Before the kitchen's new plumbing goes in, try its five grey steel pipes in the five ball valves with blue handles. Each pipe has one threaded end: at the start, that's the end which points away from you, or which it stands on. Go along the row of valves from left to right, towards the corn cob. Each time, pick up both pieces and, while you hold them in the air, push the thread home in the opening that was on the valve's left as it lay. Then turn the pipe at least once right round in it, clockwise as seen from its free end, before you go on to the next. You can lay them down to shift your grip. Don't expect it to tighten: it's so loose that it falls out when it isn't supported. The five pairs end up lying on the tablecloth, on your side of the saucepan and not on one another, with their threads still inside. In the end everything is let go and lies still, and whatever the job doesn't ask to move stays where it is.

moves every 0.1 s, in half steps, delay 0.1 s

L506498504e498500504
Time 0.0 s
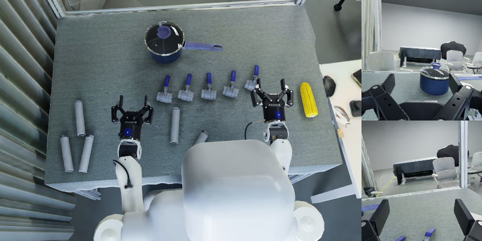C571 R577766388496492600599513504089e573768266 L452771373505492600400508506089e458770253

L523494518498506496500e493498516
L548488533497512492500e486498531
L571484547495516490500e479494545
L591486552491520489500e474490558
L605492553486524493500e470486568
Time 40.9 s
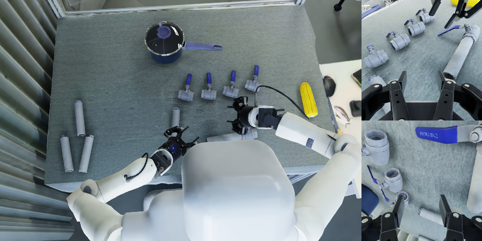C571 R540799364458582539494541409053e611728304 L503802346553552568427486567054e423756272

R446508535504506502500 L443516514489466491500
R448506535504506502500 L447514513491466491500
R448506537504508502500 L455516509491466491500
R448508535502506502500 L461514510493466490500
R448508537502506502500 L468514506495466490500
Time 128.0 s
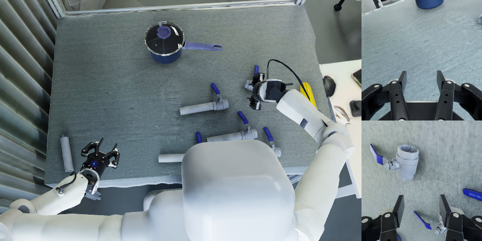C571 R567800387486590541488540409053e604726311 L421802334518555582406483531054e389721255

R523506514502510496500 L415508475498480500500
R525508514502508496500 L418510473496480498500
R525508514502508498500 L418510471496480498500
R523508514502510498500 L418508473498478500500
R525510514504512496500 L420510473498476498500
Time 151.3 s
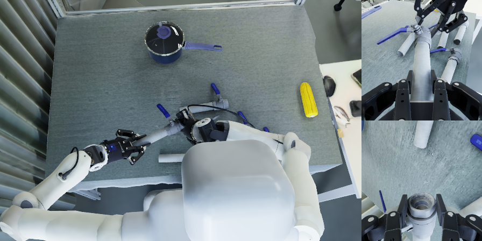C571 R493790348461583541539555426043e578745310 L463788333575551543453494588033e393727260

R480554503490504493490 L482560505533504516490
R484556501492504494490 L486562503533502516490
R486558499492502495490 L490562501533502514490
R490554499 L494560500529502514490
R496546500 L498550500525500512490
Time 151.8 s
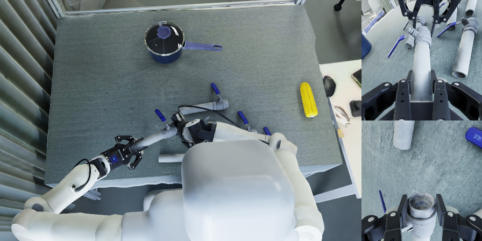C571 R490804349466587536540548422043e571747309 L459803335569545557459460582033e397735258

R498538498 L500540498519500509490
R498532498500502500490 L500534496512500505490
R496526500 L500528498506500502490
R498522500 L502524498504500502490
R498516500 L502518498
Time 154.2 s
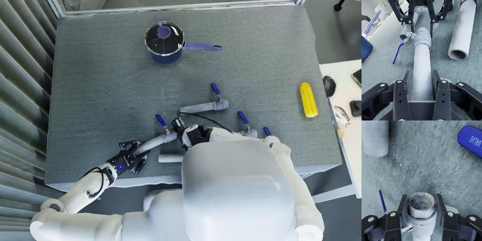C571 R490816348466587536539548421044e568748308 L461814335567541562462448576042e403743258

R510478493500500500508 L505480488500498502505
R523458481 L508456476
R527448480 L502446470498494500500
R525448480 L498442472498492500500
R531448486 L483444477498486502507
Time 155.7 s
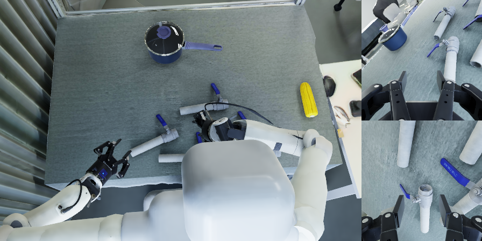C571 R512787345465587536539548421052e595736310 L442786329545542579441448561054e388719246

R526496508 L478498499498490502500
R524496504 L476498500500488500500
R526498504 L476500500500490500500
R522498505 L480500499500492502500
R520500503e514480505 L482500499500492502500
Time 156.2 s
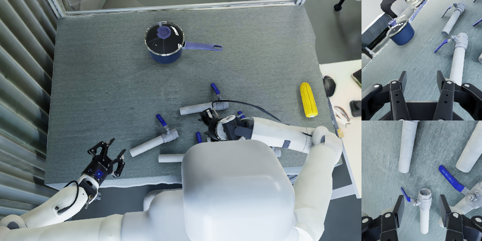C571 R517785346465586536539549422052e600732311 L437785329539541582436448556054e388717245

R518498503e512478507 L484500499498492500500
R520498505 L484500499498492500500
R518500503 L482500499500492502500
R512502501 L488502499498494502500
R508504501 L492502497
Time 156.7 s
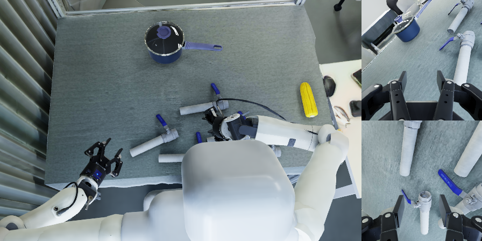C571 R520784347465586537539549422052e602729311 L435784329534541584433448553054e388716244

R506504500 L494502500
R506504500 L494502500
R506504500 L494504500
R506504500 L494504500
R504504500 L496502498
R504502500
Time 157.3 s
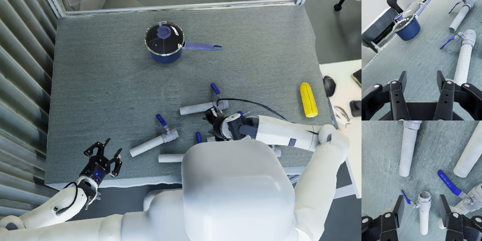C571 R520784347466587536539548422052e602729311 L434784329534542584433448553054e387716244

hold
hold
hold
hold
hold
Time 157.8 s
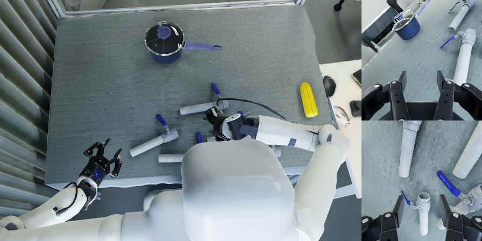C571 R521785347466587536539548422052e602728311 L434784329534542584433448553054e387716244

hold
hold
hold
hold
hold
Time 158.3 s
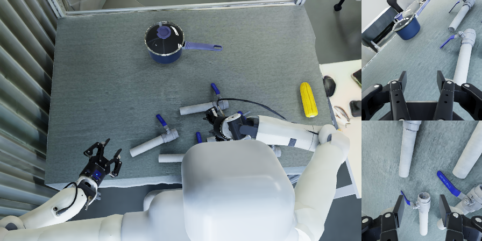C571 R521785347466587536539548422052e602728311 L434784329534542584433448553054e387716244

hold
hold
hold
hold
hold
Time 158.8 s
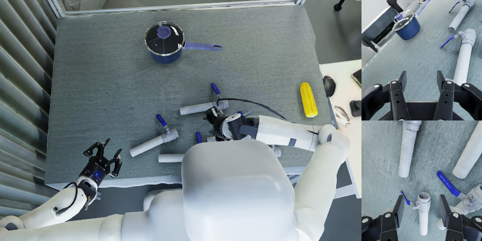C571 R521785347466587536539548422052e602728311 L434784329534542584433448553054e387716244

done
